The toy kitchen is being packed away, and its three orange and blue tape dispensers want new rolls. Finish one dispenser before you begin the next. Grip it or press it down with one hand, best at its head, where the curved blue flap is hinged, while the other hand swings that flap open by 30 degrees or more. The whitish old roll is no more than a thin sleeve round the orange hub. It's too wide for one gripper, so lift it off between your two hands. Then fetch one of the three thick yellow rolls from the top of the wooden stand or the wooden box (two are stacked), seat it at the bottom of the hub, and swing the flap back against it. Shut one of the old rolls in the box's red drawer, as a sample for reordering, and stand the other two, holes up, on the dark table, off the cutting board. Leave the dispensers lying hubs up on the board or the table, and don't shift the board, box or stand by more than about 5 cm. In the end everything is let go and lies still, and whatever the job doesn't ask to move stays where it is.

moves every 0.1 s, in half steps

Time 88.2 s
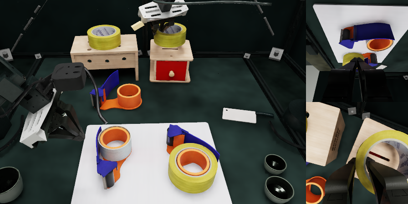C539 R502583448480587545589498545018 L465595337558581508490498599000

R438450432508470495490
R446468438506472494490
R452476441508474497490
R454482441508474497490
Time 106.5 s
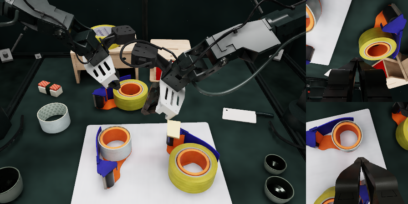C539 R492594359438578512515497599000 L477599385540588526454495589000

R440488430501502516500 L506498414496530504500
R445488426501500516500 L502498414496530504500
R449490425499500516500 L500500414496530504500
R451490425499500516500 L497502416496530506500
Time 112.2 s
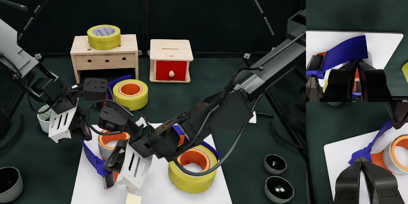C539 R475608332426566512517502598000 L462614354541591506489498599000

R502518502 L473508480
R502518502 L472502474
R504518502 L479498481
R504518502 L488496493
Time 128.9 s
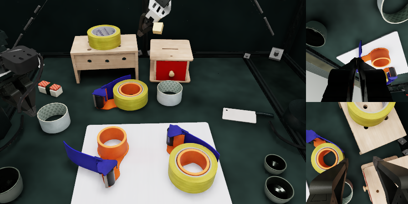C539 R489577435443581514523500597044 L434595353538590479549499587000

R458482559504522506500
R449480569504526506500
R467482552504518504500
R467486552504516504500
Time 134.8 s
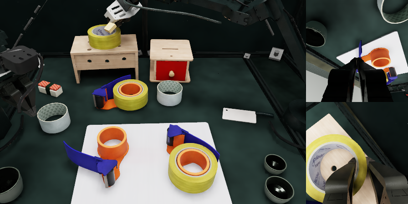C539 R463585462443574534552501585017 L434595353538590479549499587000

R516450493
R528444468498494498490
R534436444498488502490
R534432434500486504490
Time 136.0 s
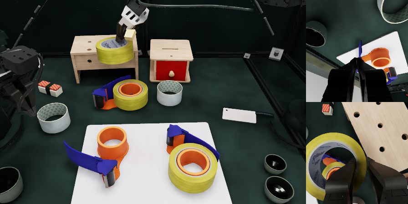C539 R472583430442581508525508597017 L434595353538590479549499587000

R502486404492474505490
R502488404492474505490
R502492402492472505490
R502492404492472505490
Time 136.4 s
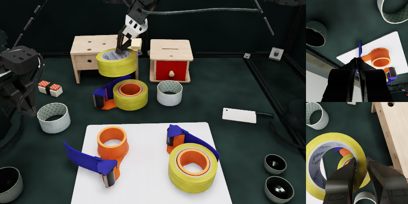C539 R473585416442581495510513599017 L434595353538590479549499587000

R502494406492472507490
R502494404490472507490
R502494406490474507490
R500496404490474507490
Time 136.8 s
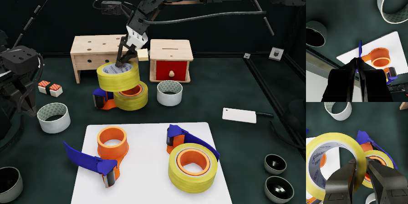C539 R474588403443581483496518598017 L434595353538590479549499587000

R498496402490474507490
R498498404490474507490
R494500405490474507490
R490504405487474509490
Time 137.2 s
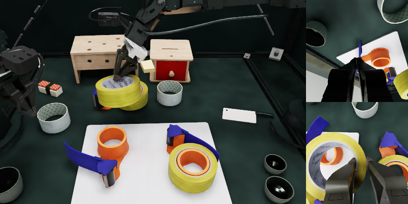C539 R473590386445577469479523595017 L434595353538590479549499587000

R488510409488476507490
R477524422490482505490
R468528438492486503490
R465524452494490504490
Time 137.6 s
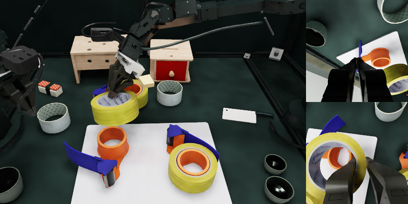C539 R471595376448575460470527591017 L434595353538590479549499587000

R466512462494492506490
R468504468496492506490
R476496474496494506490
R483496481498496506490
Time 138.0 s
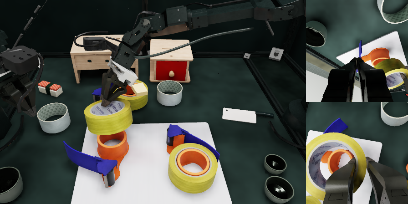C539 R467599372449574457467529590017 L434595353538590479549499587000

R489498487498496506490
R489502491
R490504493
R492506495
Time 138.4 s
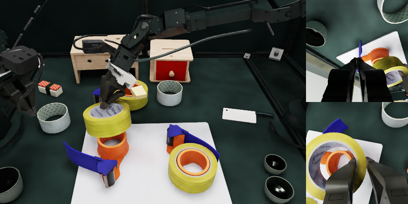C539 R466600372448574457465528589017 L434595353538590479549499587000

R492508497
R494506498
R496502498
R498498496
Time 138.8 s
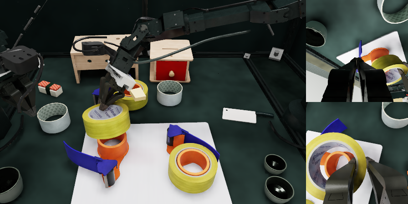C539 R465601372448573456465528589017 L434595353538590479549499587000

R498498496
R498496496
R498496496
R498498496
R498498498
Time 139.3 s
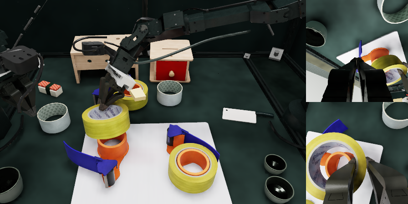C539 R465601371448573456465529589017 L434595353538590479549499587000

hold
hold
R502504500
R504510500
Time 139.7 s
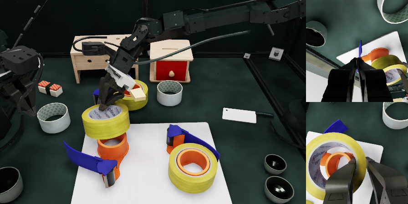C539 R465602371447573456464529589017 L434595353538590479549499587000

R506516500
R506516500
R506514500
R508514503
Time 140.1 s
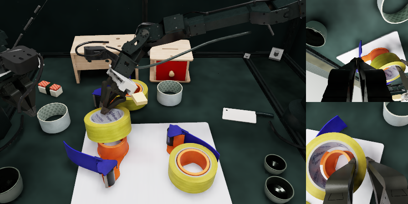C539 R466605371448573456464529589017 L434595353538590479549499587000

R506510502
R504504498
R504500496
R507500492
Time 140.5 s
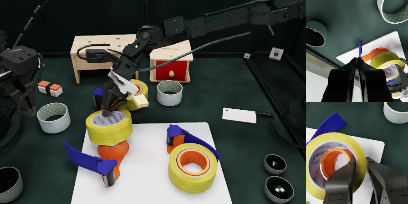C539 R467606371448573456465529589017 L434595353538590479549499587000

R507496488
R507492484
R507486478
R510488477
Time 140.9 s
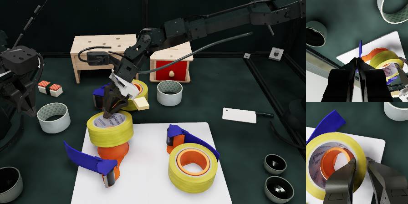C539 R467608371448573456466529589017 L434595353538590479549499587000

R512488473
R509486479
R507482482502498502490
R505486484504498502490
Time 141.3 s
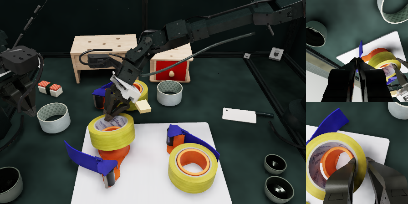C539 R468608369448574456465528589017 L434595353538590479549499587000

R505488484506500504490
R505488484506500506490
R505488484508498507490
R505490486508498505490
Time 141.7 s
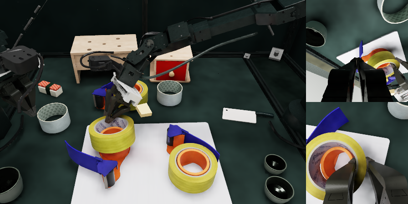C539 R468609368447574459465525591017 L434595353538590479549499587000

R505490486508498505490
R505488486508498507490
R505488486510498507490
R505488488515498511490
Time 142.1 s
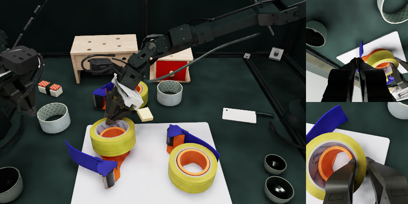C539 R469610367445575463465519592017 L434595353538590479549499587000

R503486488521498513490
R503484486525498516490
R503484488525498514490
R503490492517498511490
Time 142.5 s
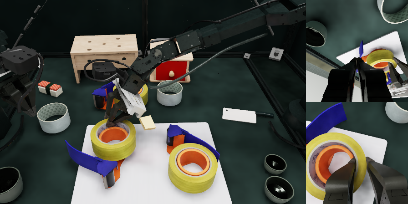C539 R469610366440575473463505593017 L434595353538590479549499587000

R502494494510498507490
R500494498
R500490498
R500490496
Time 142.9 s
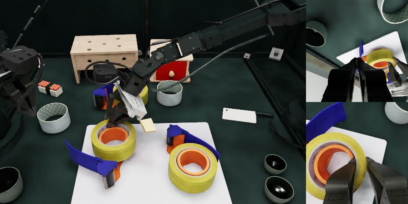C539 R469610366439575474463502593017 L434595353538590479549499587000

R500490496
R500490496
R502490496
R502492496
R500490494
R500492496
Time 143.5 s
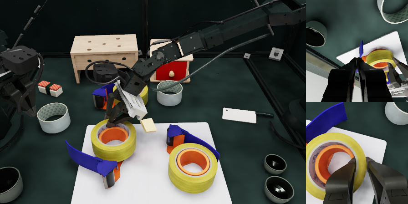C539 R469610366439575475463501593017 L434595353538590479549499587000

R500496500
hold
hold
hold
hold
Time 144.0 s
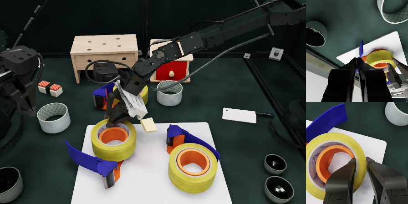C539 R469609366439575474462501593017 L434595353538590479549499587000

R500500502500502500514
R500500502500502500514
R500500500500500500512
R500508500
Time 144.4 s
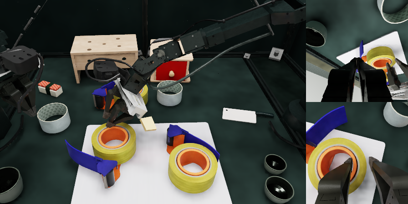C539 R469608366438574475463501593029 L434595353538590479549499587000

R500508500
R500508500
R500508500
R500486500
R500464498
R524448494500502498500 L512500493500498500500
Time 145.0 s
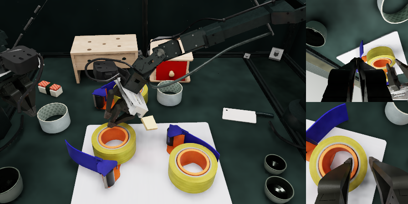C539 R470607366440576475463502593030 L435595353538590479548500588000

R547438489 L525498486500496500500
R561444482500502500500 L533496482500496500500
R572460479500502496500 L535496478500496498500
R577468483500504494500 L536498476
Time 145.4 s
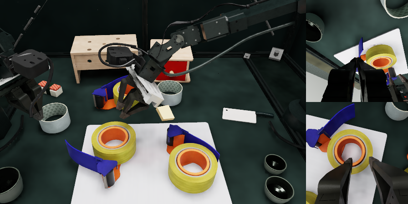C539 R480598363440576476465502594030 L439596351538591481545500589000

R577470485 L536498474502498498500
R579474487502504496470 L534498474502498498500
R583478489502504496470 L532500474500498496500
R581482491502504496484 L532500472
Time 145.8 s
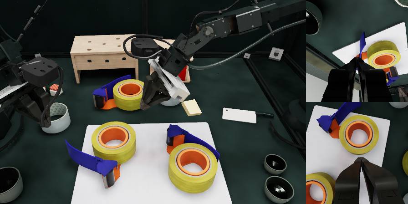C539 R494592362440577478468502595000 L445597346538591482543500590000

R580488495502504494500 L530506472500498496500
R584494497502506494500 L528508472
R582498497502506494500 L526508472500498494500
R582502501502506496500 L526510474498498494500
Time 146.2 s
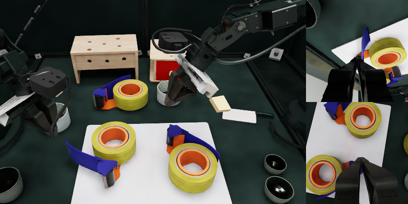C539 R508589361441578481472502596000 L449600342539591483541499591000

R584508503502506494500 L522516471
R582510505502506494500 L522516473
R582516507502506494500 L515522479
R582522509504506496500 L511526485
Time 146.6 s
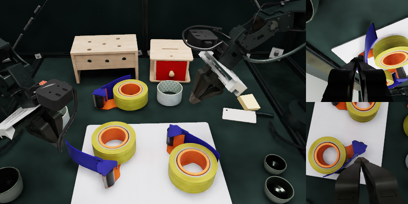C539 R523588363441579484476502597000 L452604338540590483541499591000

R579524511504508496500 L507530486
R550522507504504496500 L499522492
R520518503502500494500 L496510496
R504520500502500494500 L498534502
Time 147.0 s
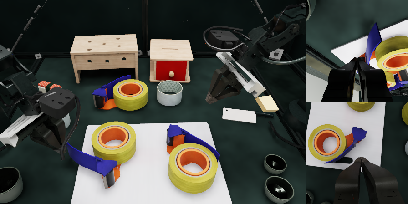C539 R531588364440579486479501598000 L453607337540590483541499591000

R500518500502500494500 L498562504
R500516500 L498550504
R500516500 L496528502
R500514498 L496514502
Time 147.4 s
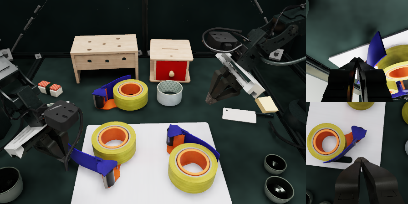C539 R531589364441579486479501598000 L453615337540590483541499591000

R500510498 L508512531
R500506500 L522508558
L523504554
L521500543498494500500
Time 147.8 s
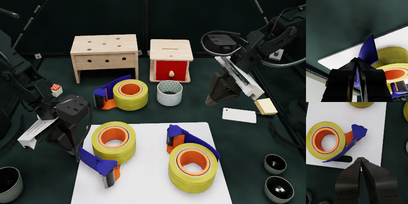C539 R531590364442580486478501598000 L456616344540590483542499591000

L522498535
L534496536
L546494535
L533492520
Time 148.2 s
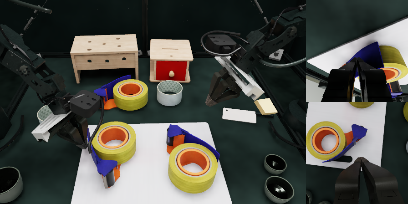C539 R531590364442580486478501598000 L461617350539590482542499591000

L517492509
L508492503
L506492502
L490466497
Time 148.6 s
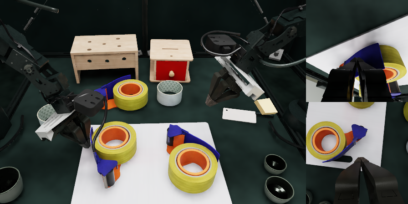C539 R531590364442580486478501598000 L462617350539590482541500591000

L476440492
L465422486
L473438484
R500500500500500500540 L487434489500504496540
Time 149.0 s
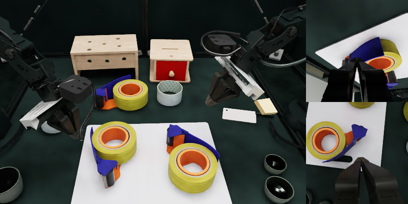C539 R531590364442580486478501598000 L457608349540590483540500591000

R500500500500500500540 L498426496500502496540
R500500500500500500540 L500424496498502496540
R500500500500500500525 L500446496500502498525
R500500500500500500512 L498452498500500498512
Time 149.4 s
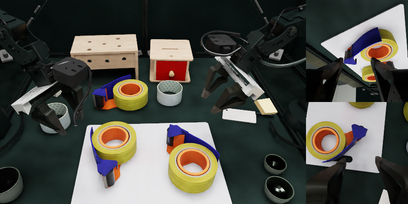C539 R531590364442580486478501598053 L457597348539590482542500591053

L498456500
L498454500
L498462498
L496468500
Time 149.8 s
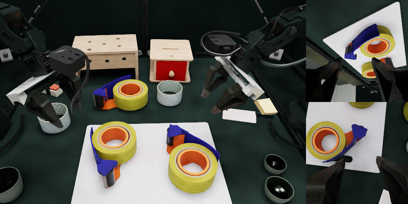C539 R531590364442580486478501598055 L457592348539590482542500591055

L498470500
L498472500
L498472500
L498474500
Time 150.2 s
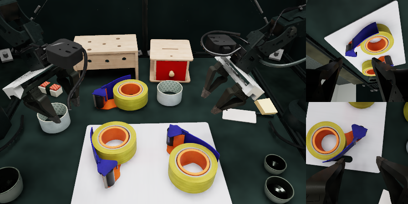C539 R531590364442580486478501598055 L456588348539590482542500591055

L500476500
L500484500
L500488500
L500490500
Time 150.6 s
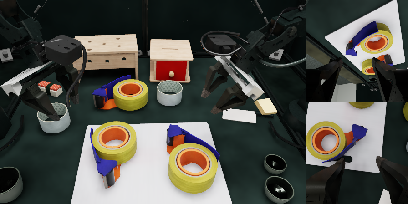C539 R531590364442580486478501598055 L456587348539590482542500591055

L500490500
L500490500
L500492500
L500496500
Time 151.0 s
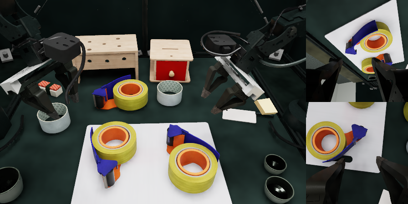C539 R531590364442580486478501598055 L456586348540590482542499591055

hold
hold
hold
hold
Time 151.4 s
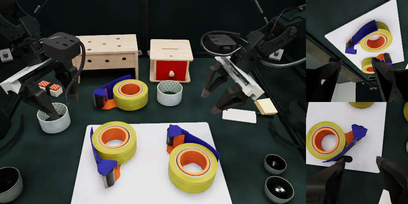C539 R531590364442580486478501598055 L456586348540590482542499591055

hold
hold
hold
hold
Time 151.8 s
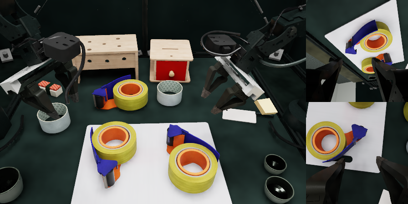C539 R531590364442580486478501598055 L456586348540590482542499591055

hold
hold
hold
hold
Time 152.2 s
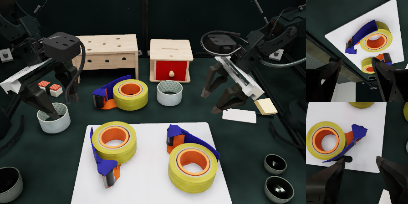C539 R531590364442580486478501598055 L456586348540590482542499591055

done
